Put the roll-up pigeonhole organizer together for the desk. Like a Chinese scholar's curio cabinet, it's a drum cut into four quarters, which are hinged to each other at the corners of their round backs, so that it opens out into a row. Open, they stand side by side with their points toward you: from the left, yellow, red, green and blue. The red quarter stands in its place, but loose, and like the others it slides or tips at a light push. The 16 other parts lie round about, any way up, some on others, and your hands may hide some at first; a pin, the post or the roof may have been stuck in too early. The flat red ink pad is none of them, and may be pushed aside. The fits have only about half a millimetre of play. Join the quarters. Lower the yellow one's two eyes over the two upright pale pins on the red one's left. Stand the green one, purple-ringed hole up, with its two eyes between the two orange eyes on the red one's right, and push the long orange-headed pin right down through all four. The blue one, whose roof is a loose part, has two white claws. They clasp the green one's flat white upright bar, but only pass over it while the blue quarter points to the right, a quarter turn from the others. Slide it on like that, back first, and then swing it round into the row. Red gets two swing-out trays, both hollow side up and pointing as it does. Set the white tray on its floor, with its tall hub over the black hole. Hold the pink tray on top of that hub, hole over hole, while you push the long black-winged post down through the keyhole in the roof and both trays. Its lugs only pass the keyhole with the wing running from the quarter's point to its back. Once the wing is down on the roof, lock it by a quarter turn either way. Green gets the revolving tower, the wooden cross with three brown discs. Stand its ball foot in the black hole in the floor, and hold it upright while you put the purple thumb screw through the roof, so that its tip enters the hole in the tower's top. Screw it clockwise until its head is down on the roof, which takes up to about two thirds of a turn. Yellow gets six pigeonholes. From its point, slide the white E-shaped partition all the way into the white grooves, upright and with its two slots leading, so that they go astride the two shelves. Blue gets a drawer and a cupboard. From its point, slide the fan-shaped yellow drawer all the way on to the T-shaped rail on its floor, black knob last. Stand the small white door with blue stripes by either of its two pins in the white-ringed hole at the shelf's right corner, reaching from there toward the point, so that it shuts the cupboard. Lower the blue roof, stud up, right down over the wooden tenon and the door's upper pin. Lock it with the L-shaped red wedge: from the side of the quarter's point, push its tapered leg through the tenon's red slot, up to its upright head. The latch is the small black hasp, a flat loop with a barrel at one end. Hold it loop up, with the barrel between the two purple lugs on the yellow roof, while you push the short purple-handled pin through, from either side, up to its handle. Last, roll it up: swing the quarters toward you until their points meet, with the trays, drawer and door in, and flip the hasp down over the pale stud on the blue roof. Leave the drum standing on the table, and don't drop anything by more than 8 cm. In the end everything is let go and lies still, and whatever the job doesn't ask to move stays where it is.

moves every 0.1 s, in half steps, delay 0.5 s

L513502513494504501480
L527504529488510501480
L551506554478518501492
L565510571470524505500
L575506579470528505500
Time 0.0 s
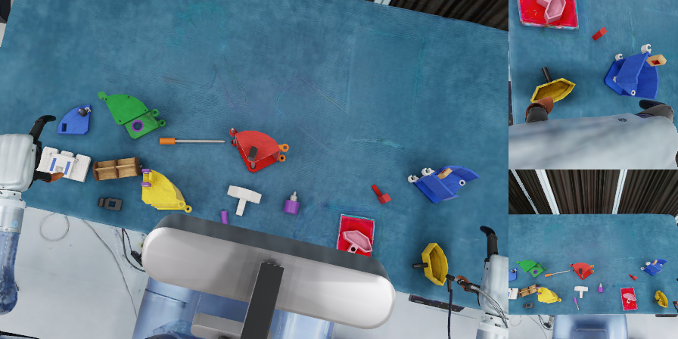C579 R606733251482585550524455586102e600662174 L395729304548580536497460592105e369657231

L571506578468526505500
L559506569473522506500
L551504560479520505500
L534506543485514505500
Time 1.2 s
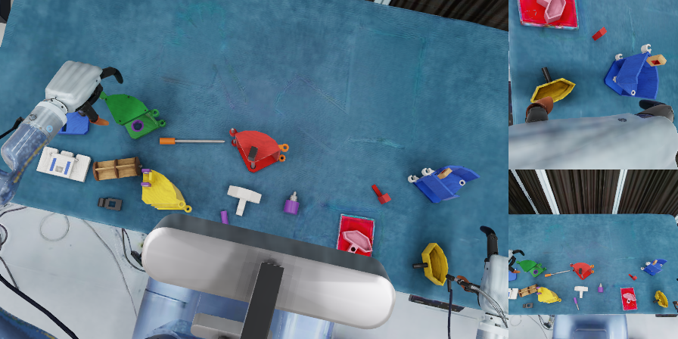C579 R606733251482585550524455586102e600662174 L421734331548587486529499596086e384642255

L509528496
L507524496
L506520499
L504520501
L503520497
L502518498
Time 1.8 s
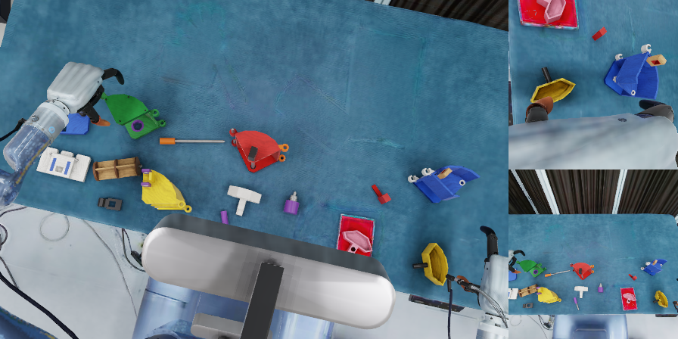C579 R606733251482585550524455586102e600662174 L422737331548587486529499596086e384644255

L500514500
L502514500
L500514500
L502516498
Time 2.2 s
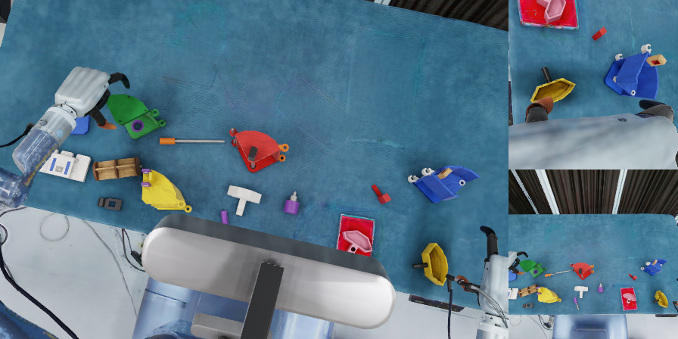C579 R606733251482585550524455586102e600662174 L423740330548587486529499596086e384647256

L500510498
L500504498
L496502501
hold
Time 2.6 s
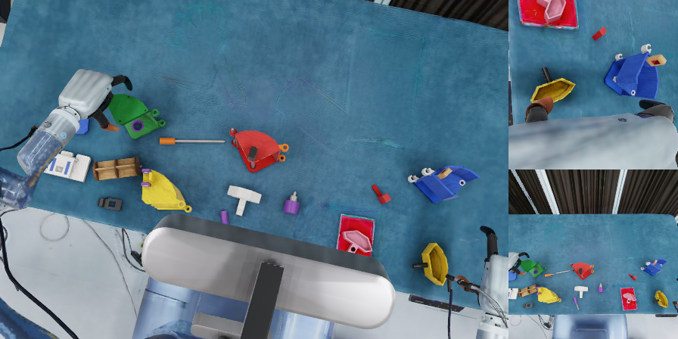C579 R606733251482585550524455586102e600662174 L424742330548587486529499596086e385650256

hold
hold
hold
hold
